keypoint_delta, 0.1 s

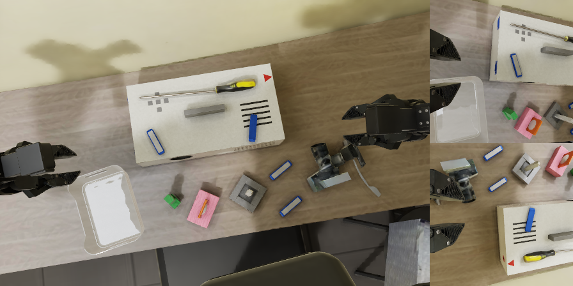R 282 759 168, -38 92 10, -5 -13 99, 33. L -296 759 83, 38 91 18, 24 9 -97, 33. Camera 990, 0 99 17, 100 0 0

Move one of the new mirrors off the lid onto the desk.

R474509506515503495498503483 L520509517489504488508504482
